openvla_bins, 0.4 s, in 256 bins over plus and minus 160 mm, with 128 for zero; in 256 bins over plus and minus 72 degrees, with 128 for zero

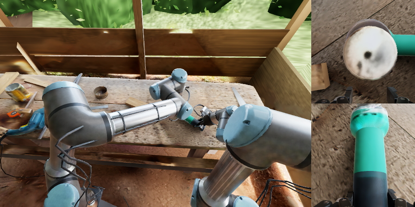R 285 143 1005, -39 32 86, 62 -60 50, 52. L 103 41 937, -4 58 81, 79 52 -33, 56. Camera 890, 0 -64 -77

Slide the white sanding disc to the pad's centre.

128 128 128 128 128 128 36 130 139 146 128 128 128 162
